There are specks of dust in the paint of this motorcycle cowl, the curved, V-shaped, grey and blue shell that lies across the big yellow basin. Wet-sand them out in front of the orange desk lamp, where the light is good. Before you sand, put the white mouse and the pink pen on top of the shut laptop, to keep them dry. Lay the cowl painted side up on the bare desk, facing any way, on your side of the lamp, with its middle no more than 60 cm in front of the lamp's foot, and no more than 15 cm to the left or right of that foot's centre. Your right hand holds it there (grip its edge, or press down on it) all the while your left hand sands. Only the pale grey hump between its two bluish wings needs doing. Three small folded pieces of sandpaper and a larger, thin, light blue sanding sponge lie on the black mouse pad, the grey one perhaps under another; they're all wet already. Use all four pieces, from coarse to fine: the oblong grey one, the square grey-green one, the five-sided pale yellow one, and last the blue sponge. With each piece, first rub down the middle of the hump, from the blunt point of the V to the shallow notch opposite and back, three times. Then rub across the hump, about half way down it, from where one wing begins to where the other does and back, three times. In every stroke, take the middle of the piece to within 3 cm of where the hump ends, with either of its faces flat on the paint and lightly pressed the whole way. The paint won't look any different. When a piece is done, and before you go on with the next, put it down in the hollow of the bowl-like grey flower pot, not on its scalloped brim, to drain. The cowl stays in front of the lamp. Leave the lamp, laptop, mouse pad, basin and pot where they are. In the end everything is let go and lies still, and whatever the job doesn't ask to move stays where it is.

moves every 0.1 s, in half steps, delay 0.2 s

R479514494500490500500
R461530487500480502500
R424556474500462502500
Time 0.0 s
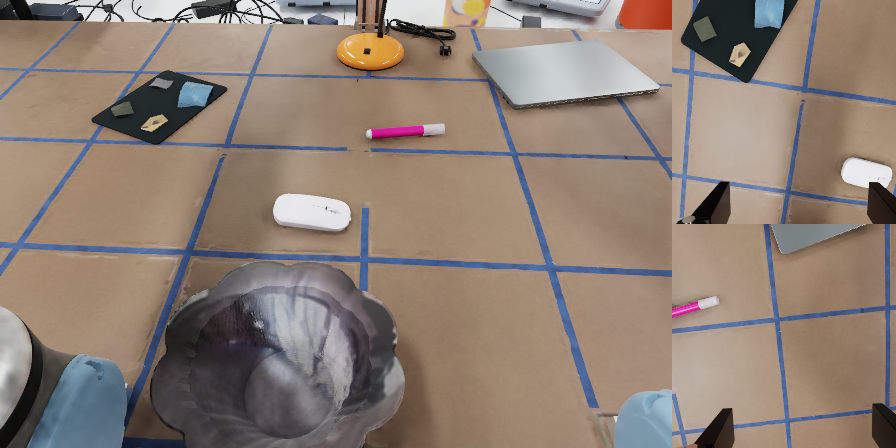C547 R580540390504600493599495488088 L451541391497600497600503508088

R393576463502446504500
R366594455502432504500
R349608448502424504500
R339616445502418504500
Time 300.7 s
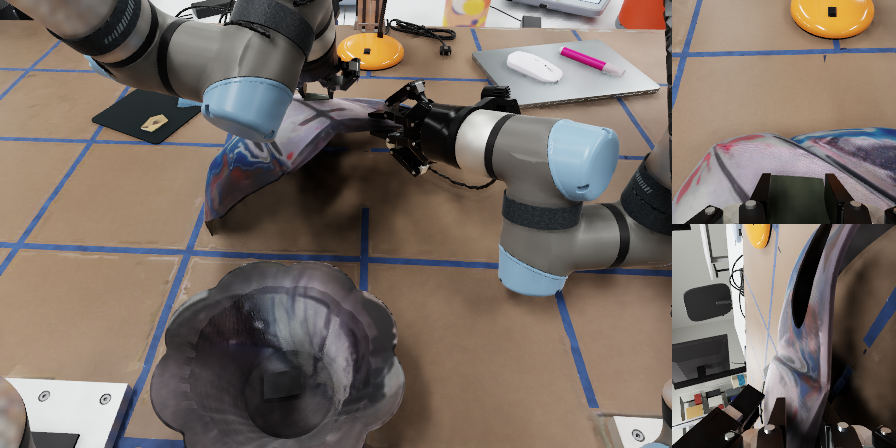C547 R517599390439534571513593466022 L496596406506579561600499490038

R502504500 L479494486511502485490
R502504500 L479494486511502485490
R502504498 L481496488511502485490
R502504498 L481496488511502485490
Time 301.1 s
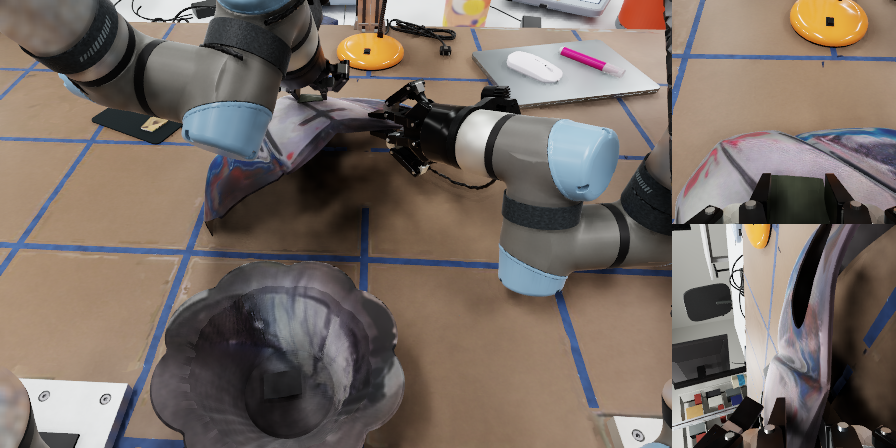C547 R517599390439534571513593466022 L494595404512575565599493489038

R502504498 L481498488511502485490
R500504498 L481498488511502485490
R500504498 L481500488511502485490
R500504498 L481500488511502485490
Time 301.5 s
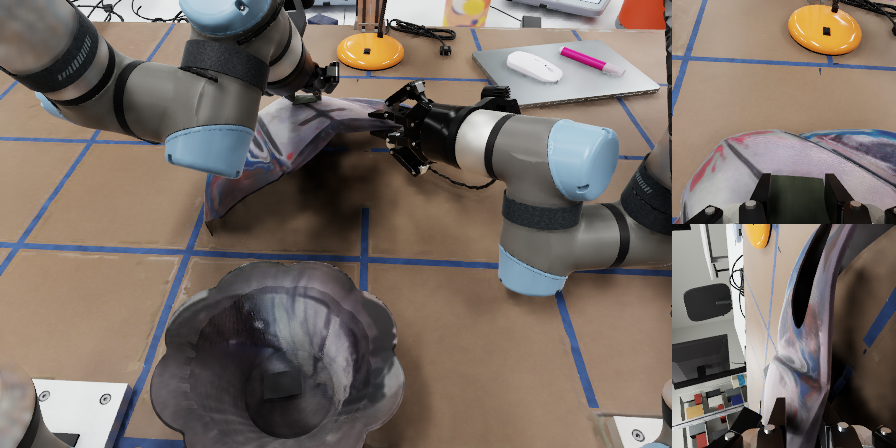C547 R517599390439534571513593466022 L492595402517571568598488488038

R502504498 L481502488511502485490
R502504500 L479502488511502485490
R502504500 L479502488509502487490
R502504498 L477504486509502487490
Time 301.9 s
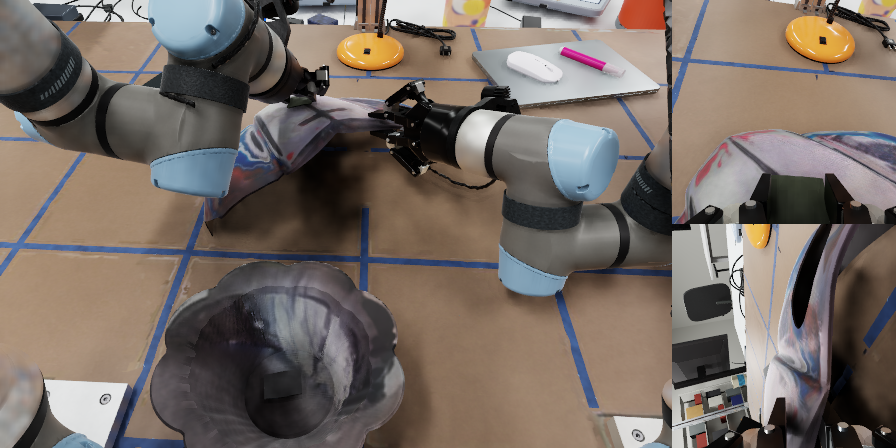C547 R517599390439534571513593466022 L490595401523567571597482486038

R502504498 L477504486509502487490
R500504498 L475504484509502487490
R500504498 L472504482507502489490
R500504498 L470506482507502489490
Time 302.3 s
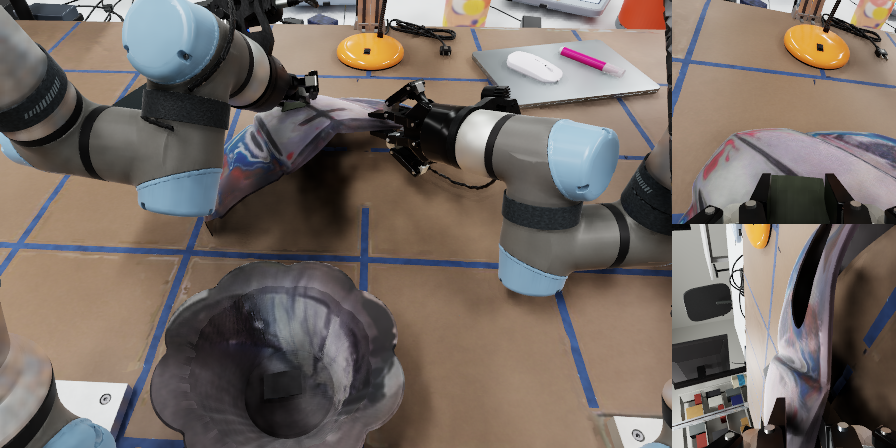C547 R517599390439534571513593466022 L488595400527562573596477484038

R502504498 L477504484505500494490
R502504500 L477506486503500494490
R502504498 L477506486
R502504498 L477506486502500496490
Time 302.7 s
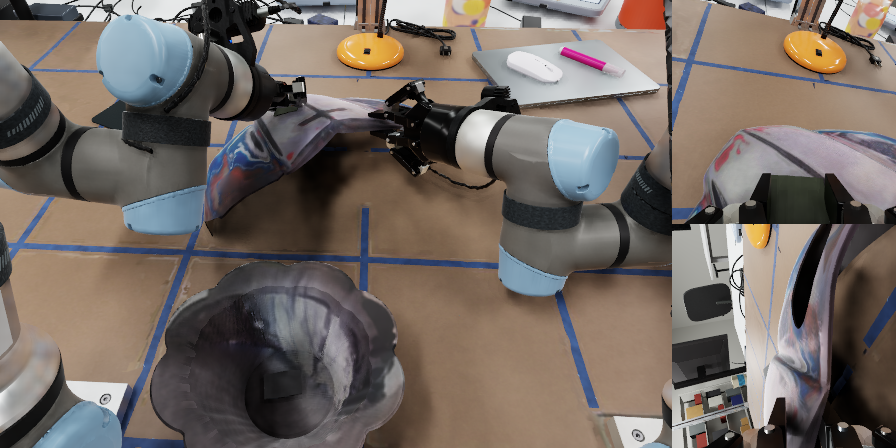C547 R517599390439534571513593466022 L485595398530559575595473483038

R502504498 L477506486
R500504498 L479506486502500496490
R500504498 L481506488
R500504498 L483506489
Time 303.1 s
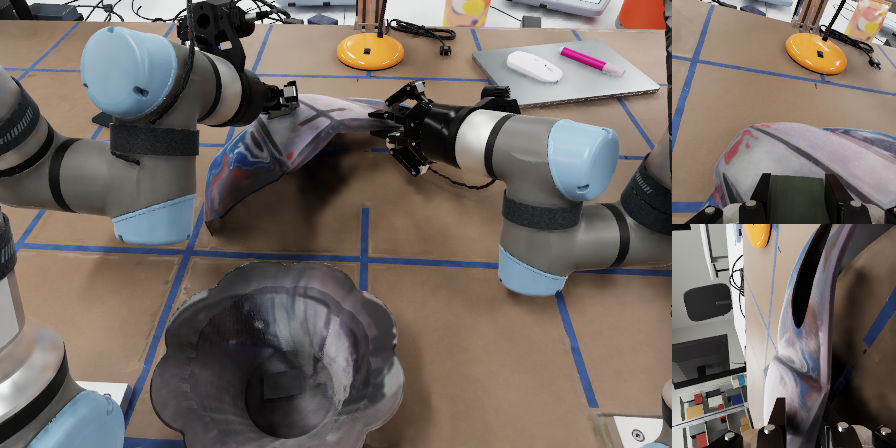C547 R517599390439534571513593466022 L483596396532557576594472482038

R502504498 L483504489500500496490
R502504500 L485504491
R502504498 L485504491
R502504498 L487504493
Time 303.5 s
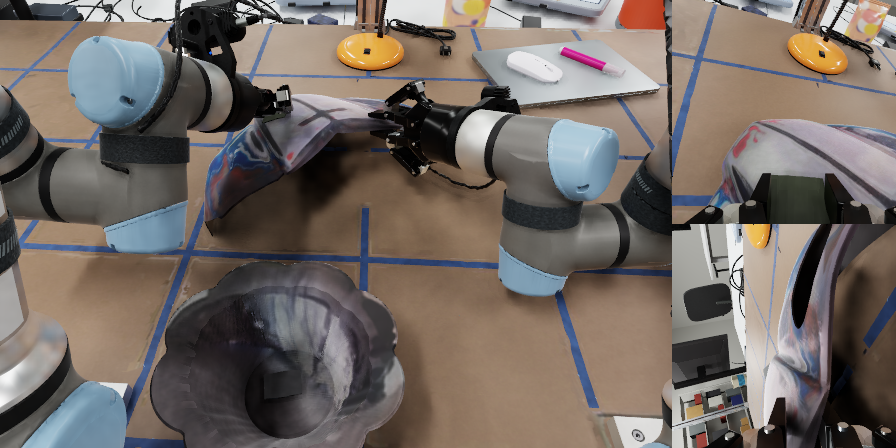C547 R517599390439534571513593466022 L481596395533557576594470482038

R502504498 L487504493
R500504498 L489502493
R500504498 L490502495
R500504498 L490502495
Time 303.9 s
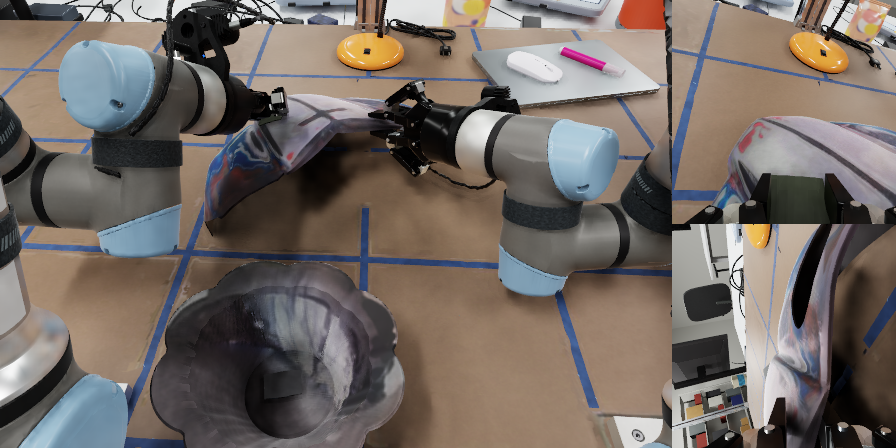C547 R517599390439534571513593466022 L480597394533556576593469482038

R502504498 L490502495
R502504498 L490502495500500498490
R502504500 L490502495
R502504498 L492502495
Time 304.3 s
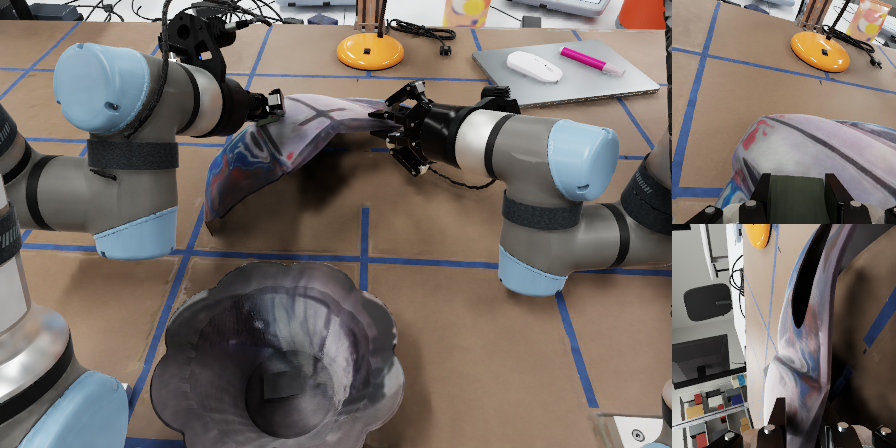C547 R517599390439534571513593466022 L479597394533556576593469482038

R502504498 L492502495
R500504498 L492502495
R500504498 L492502495
R500504498 L492502495
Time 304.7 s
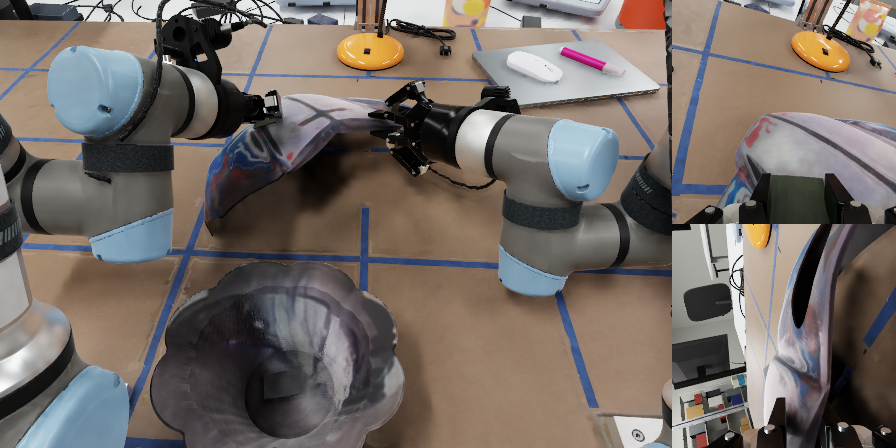C547 R517599390439534571513593466022 L478597393534556575593468482038

R502504498 L494502497
R502504498 L494502499
R502504498 L496502498
R502504498
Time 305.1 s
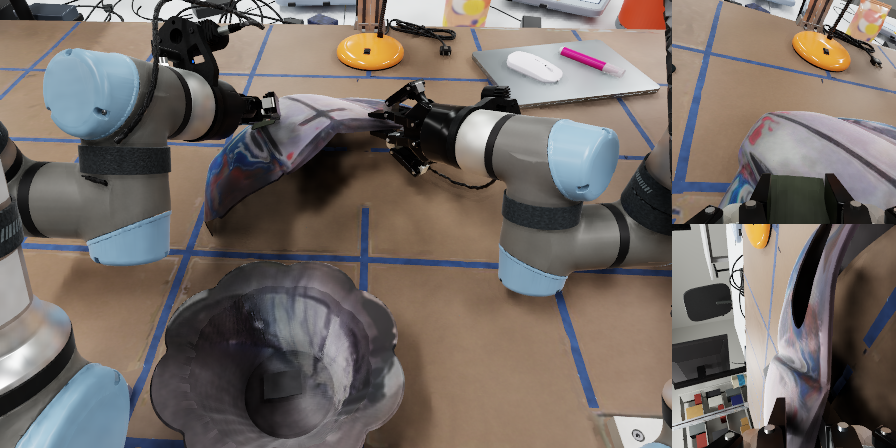C547 R517599390439534571513593466022 L477597393534556576593468482038

R500504498
R500504498
R500504498
R502504498
R502504500
R502504500
R502504498
R502504498
R500504498
R500504498 L500498502
R500504498 L504496504
R502504498 L507494507
R502504498 L511494509
R502504498 L515492511502500502490
R502504498 L517492511
R500504498 L517492511
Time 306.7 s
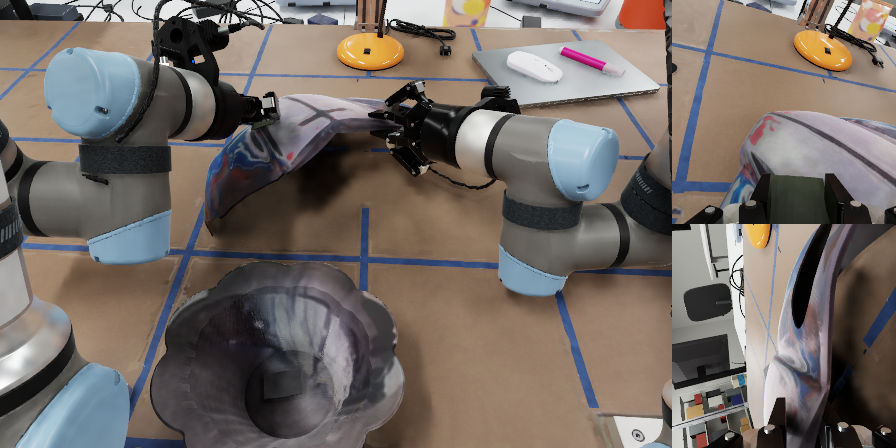C547 R517599390439534571513593466022 L477597393533557575593469482038

R500504498 L517494511
R500504498 L517494511500500502490
R502504498 L517496511
R502504498 L517496511498500504490
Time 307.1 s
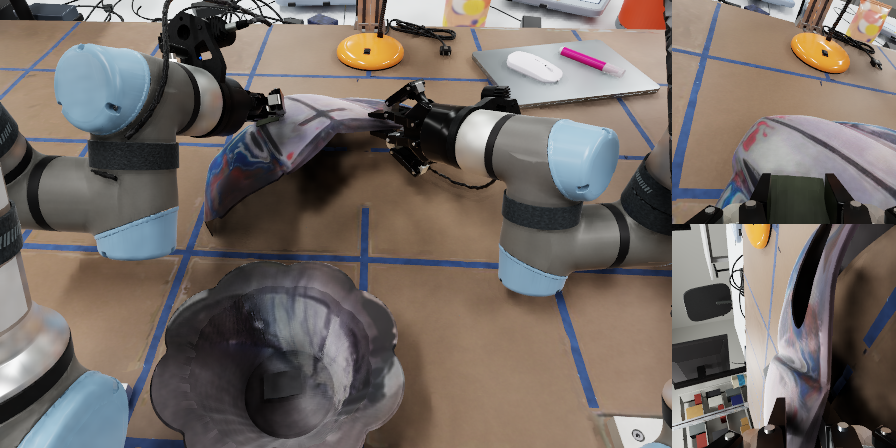C547 R517599390439534571513593466022 L479597394533556576593469482038

R502504498 L519494510
R502504498 L519494510
R500504498 L519494510
R500504498 L519494510498500504490
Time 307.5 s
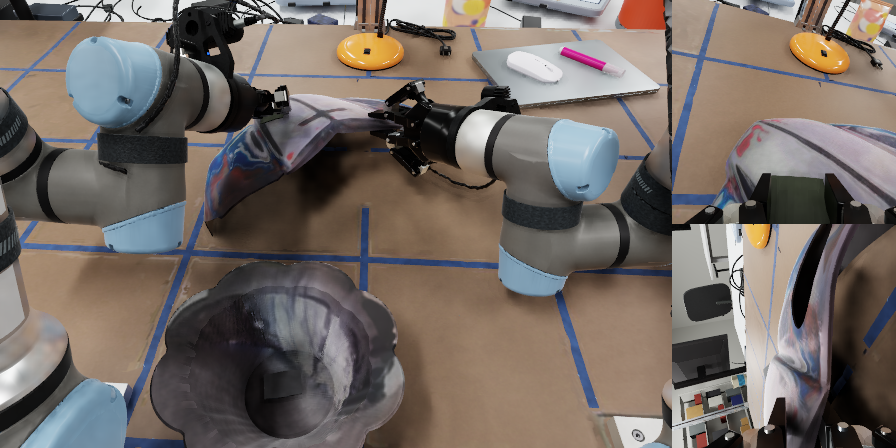C547 R517599390439534571513593466022 L481597395532557576594471482038

R500504498 L517494511
R502504500 L517494511
R502504498 L517494509498500504490
R502504498 L519494508
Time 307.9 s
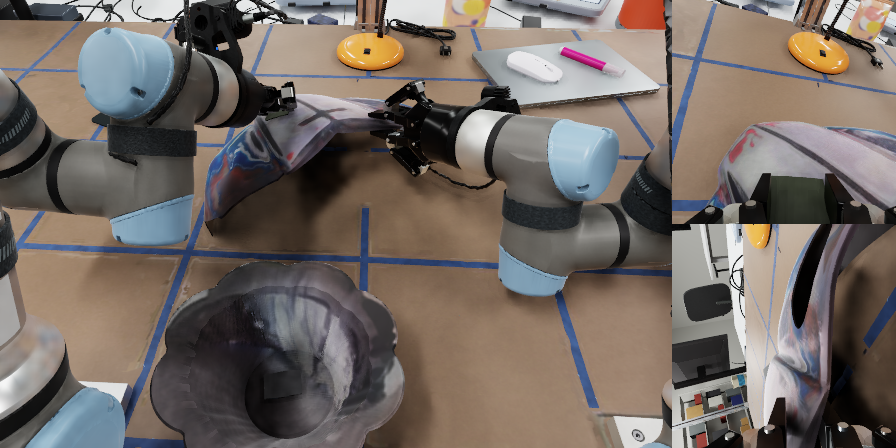C547 R517599390439534571513593466022 L482596397531558575594472483038

R502504498 L519494508498500504490
R502504498 L519494510496500504490
R500504498 L519494510497500506490
R500504498 L519494510497500506490
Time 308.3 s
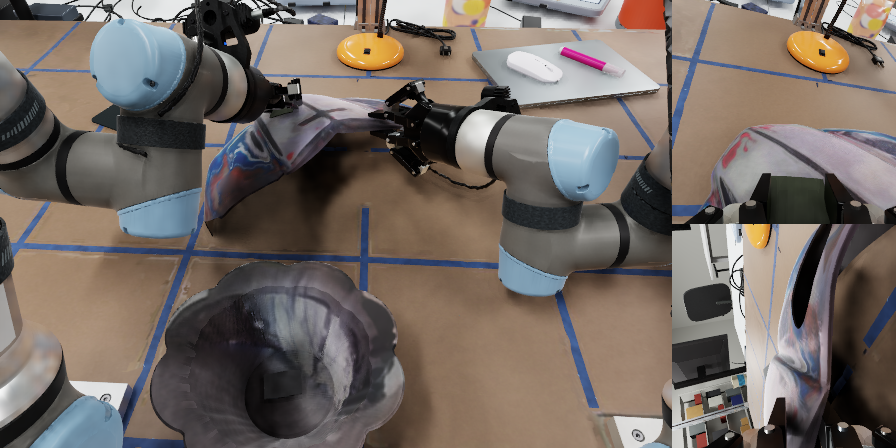C547 R517599390439534571513593466022 L484596398530559575595473483038

R500504498 L519492510497498506490
R502504498 L519492510495498508490
R502504500 L519492512493498509490
R502504498 L521492512493498511490
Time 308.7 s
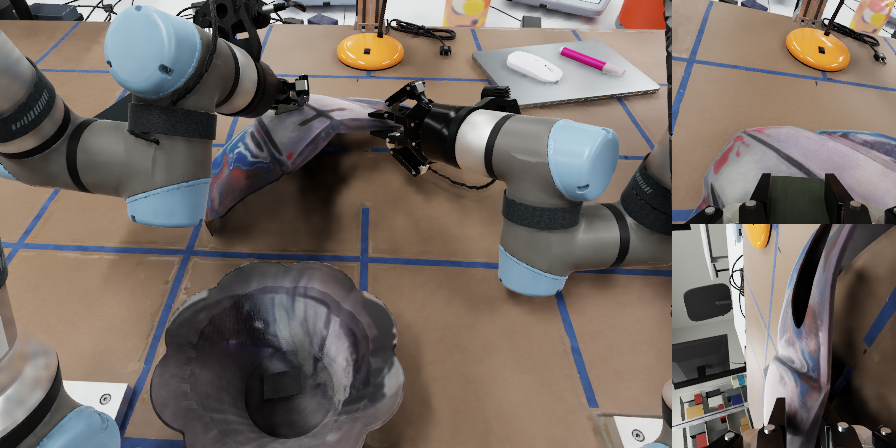C547 R517599390439534571513593466022 L486595399528561574596475484038

R500504498 L521494512491498513490
R502504498 L519494512491498513490
R500504498 L519494512491498513490
R500504498 L519494512491498515490
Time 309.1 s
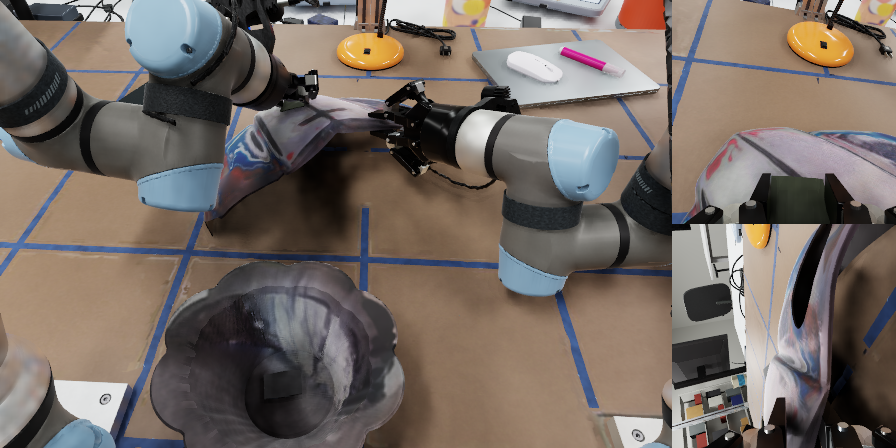C547 R517599390439534571513593466022 L488595400525565572597479486038

R502504498 L519494512491498515490
R502504498 L519496512489498515490
R502504498 L519496510489498515490
R502504498 L519498510489498515490
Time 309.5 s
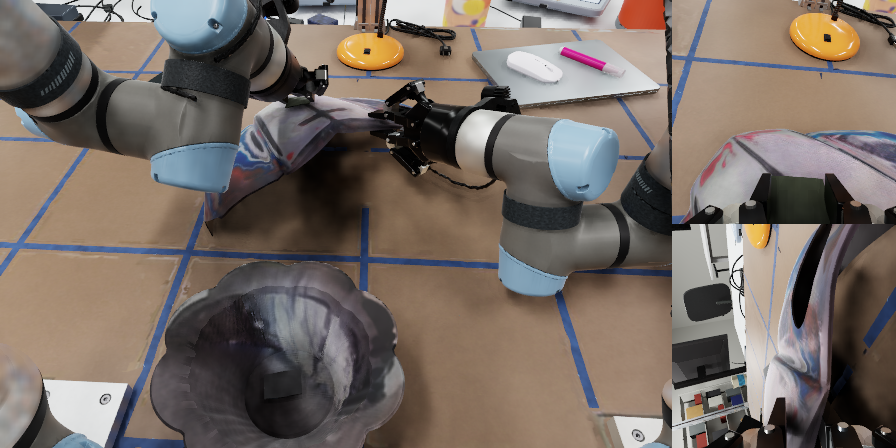C547 R517599390439534571513593466022 L490595402520569569598485487038

R500504498 L519498510489498515490
R500504498 L519498510489498515490
R500504498 L519500510489498515490
R500504498 L521500512489498515490
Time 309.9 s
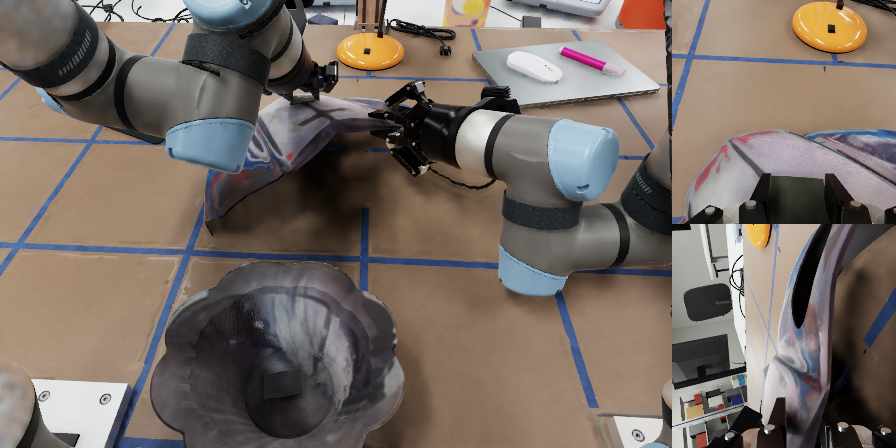C547 R517599390439534571513593466022 L492595403514574566599490489038

R502504498 L521502512489498515490
R502504500 L521504514489498515490
R502504498 L523504516489498517490
R502504498 L524506518487498517490
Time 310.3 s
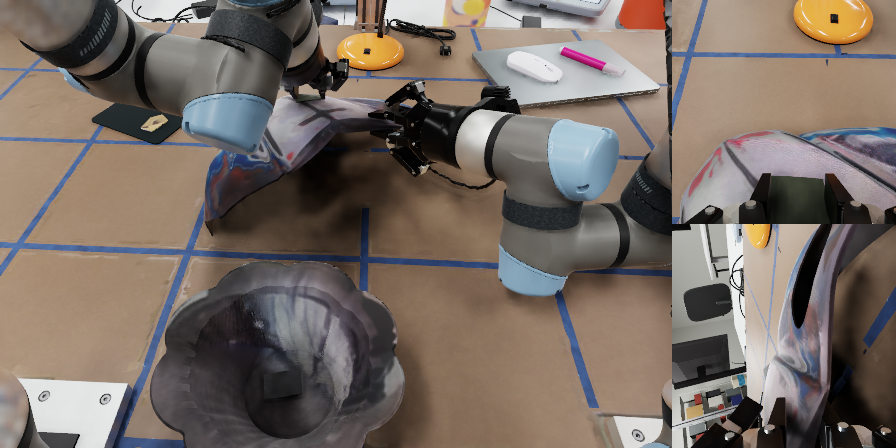C547 R517599390439534571513593466022 L494595405509577563599496490038

R502504498 L526506518487498517490
R500504498 L521504514491498513490
R500504498 L519504512491498511490
R500504498 L519504512493498511490
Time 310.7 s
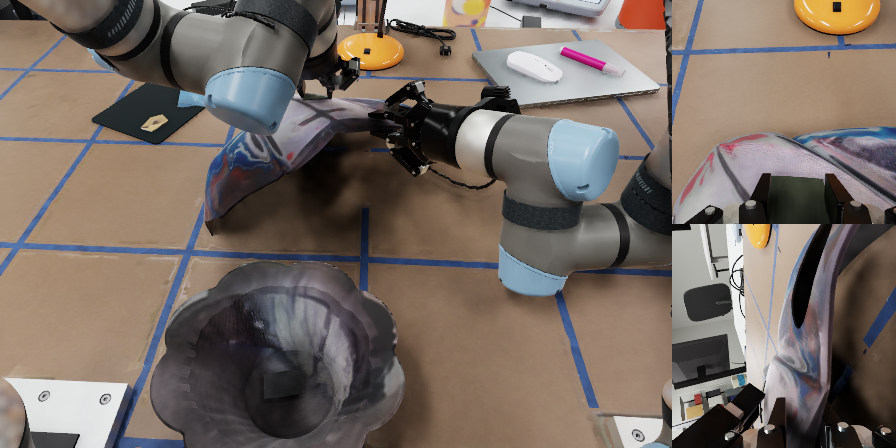C547 R517599390439534571513593466022 L497596407503581559600503491038

R502504498 L519506512493498509490
R502504500 L519506512493498509490
R502504498 L519508510493498509490
R500504498 L517508511495498508490
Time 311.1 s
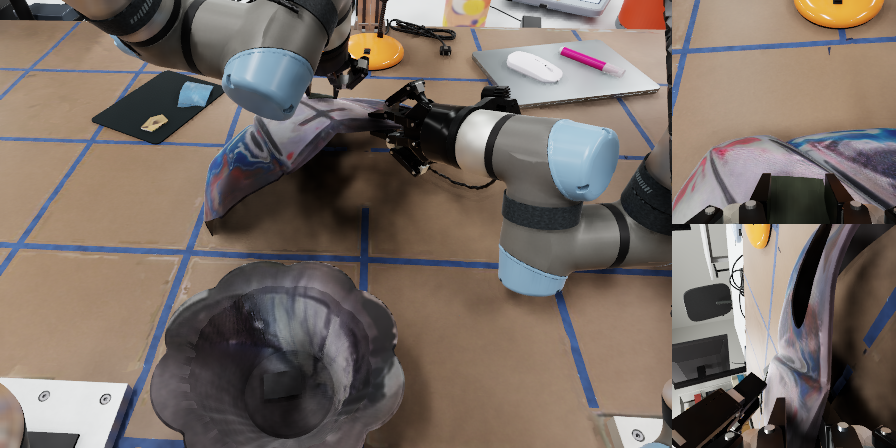C547 R517599390439534571513593466022 L499597408499583556599507492038

R500504498 L517508509495498506490
R500504498 L515508507495498506490
R502504498 L513506507494500504490
R502504498 L512506505496500504490
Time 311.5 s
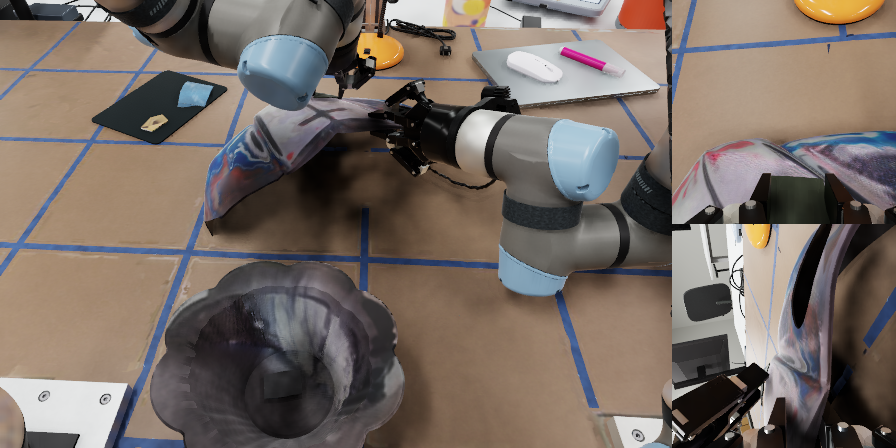C547 R517599390439534571513593466022 L500598409495584554599510493038

R502504498 L510506505496500504490
R502504498 L510506505
R500504500 L510506505496500504490
R500504498 L508504503
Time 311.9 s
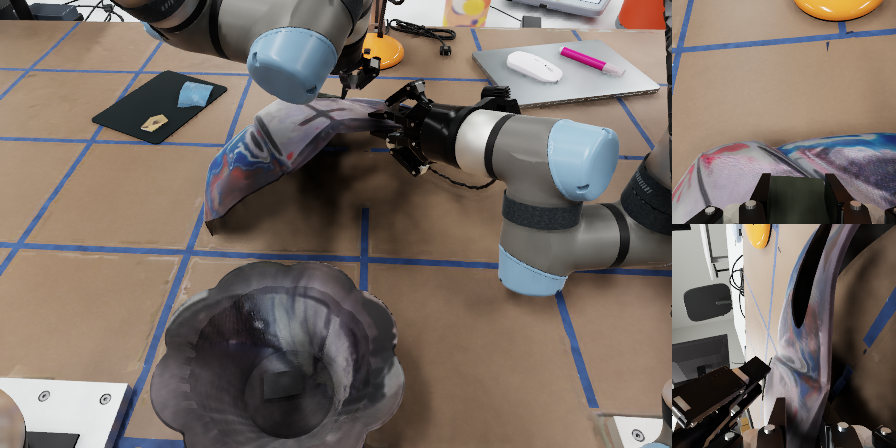C547 R517599390439534571513593466022 L501599410494585552599512493038

R500504498 L508504503
R502504498 L508504503496498502490
R502504498 L508504503
R502504498 L508504503
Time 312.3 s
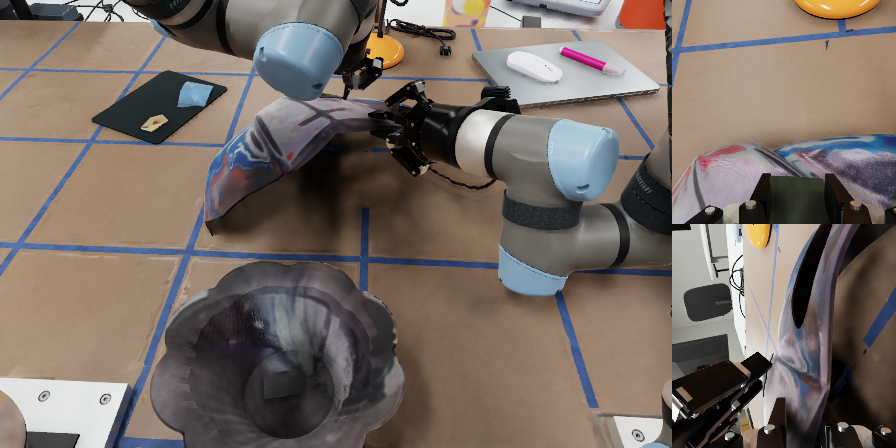C547 R517599390439534571513593466022 L502599411492586551599513493038

R500504498 L508504503498500502490
R502504500 L508504503
R500504498 L508504503498500504490
R500504498 L508504503
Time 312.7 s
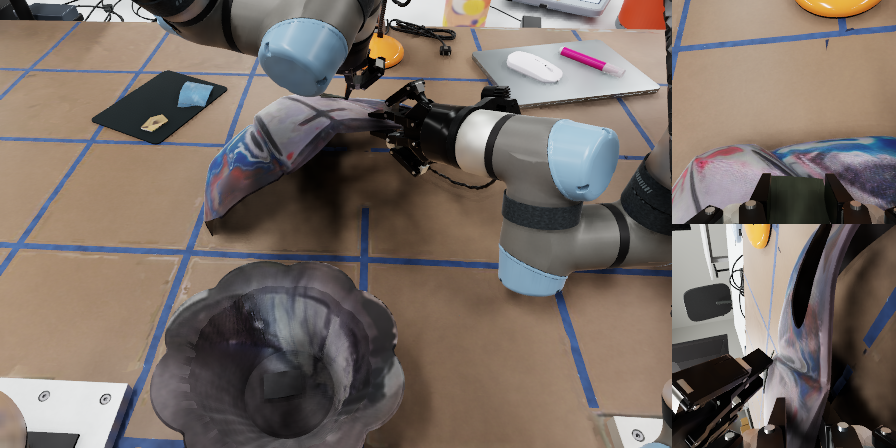C547 R517599390439534571513593466022 L503600411491586550599514493038

R500504498 L506502501
R502504498 L506502499
R502504498 L504500500
R502504498
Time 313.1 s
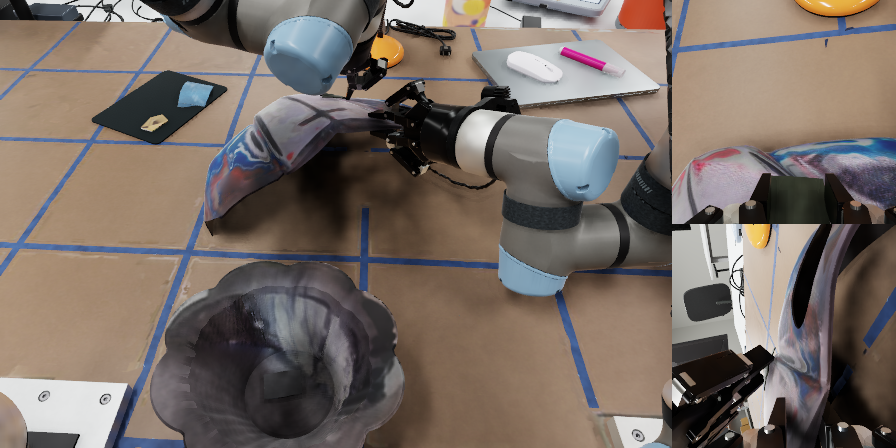C547 R517599390439534571513593466022 L503600412490586550599515493038

R500504498
R500504498
R502504500
R500504498
R502504498
R502504498
R502504498
R500504498 L500500500
R500504498
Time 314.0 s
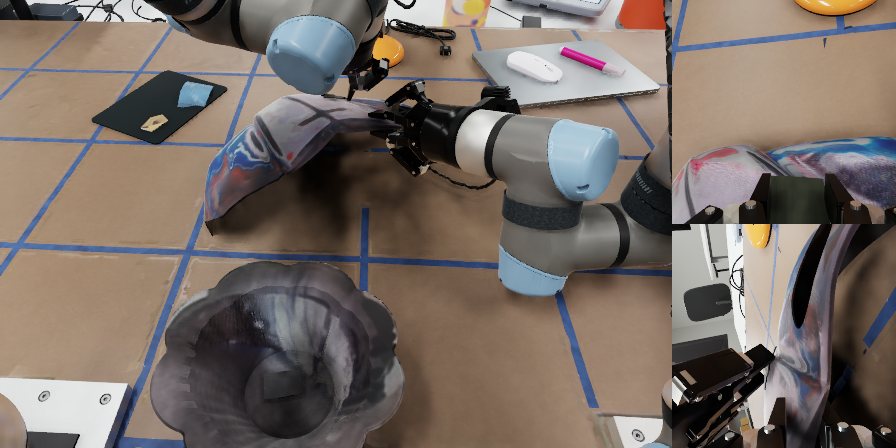C547 R517599390439534571513593466022 L504600412490586550599516493038

R500504498 L498500498
R500504498 L494498497502500498490
R502504498 L489494491503502494490
R502504498 L483492487505502492490
R502504498 L479490486505502492490
R500504498 L477490484507502489490
R500504500 L474490482509502489490
R502504500 L479490484507502489490
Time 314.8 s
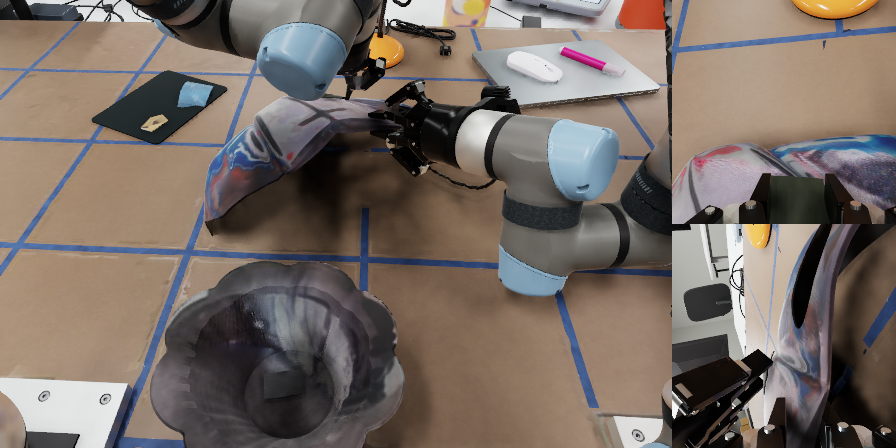C547 R517599390439534571513593466022 L503599411493585551599513493038

R502504498 L477492484509502489490
R502504498 L477492484509502489490
R500504498 L481494486507502491490
R500504498 L479494486507502489490
